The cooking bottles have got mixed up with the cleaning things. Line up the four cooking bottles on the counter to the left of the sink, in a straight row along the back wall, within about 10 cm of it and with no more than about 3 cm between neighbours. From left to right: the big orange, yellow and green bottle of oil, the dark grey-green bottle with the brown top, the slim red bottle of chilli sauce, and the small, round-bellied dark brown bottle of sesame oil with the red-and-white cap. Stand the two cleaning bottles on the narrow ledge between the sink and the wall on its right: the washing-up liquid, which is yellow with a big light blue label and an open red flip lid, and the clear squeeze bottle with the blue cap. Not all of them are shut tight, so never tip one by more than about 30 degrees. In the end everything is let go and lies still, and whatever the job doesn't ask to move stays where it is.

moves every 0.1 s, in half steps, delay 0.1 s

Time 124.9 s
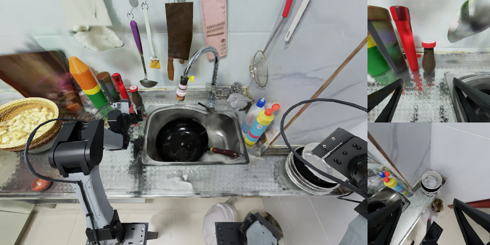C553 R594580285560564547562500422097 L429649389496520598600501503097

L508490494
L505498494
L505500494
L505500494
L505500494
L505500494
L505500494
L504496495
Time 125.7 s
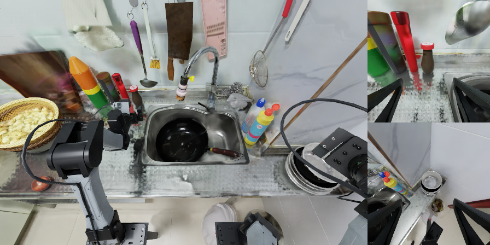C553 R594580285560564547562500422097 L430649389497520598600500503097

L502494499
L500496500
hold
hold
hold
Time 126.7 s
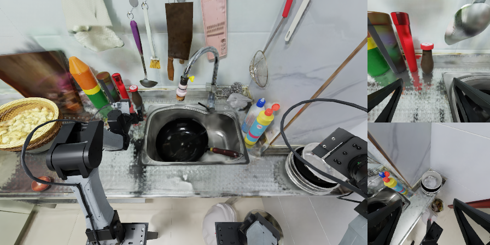C553 R594580285560564547562500422097 L430648388497520598600500503097

hold
hold
hold
hold
hold
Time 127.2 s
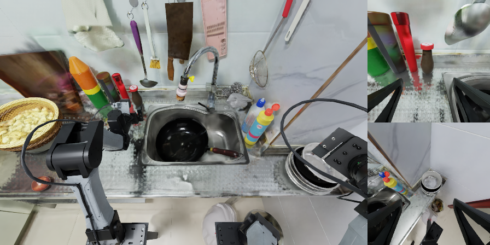C553 R594580285560564547562500422097 L430648388497520598600500503097

done
